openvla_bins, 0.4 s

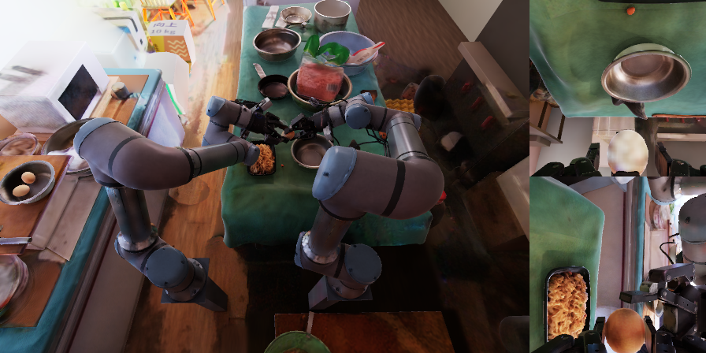R 99 -169 1038, -85 28 44, -52 -45 -73, 42. L 87 -170 1038, 88 25 42, -1 -85 53, 60. Camera 1405, -2 -53 -85

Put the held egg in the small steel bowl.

128 128 128 128 128 128 73 127 128 128 128 128 128 72
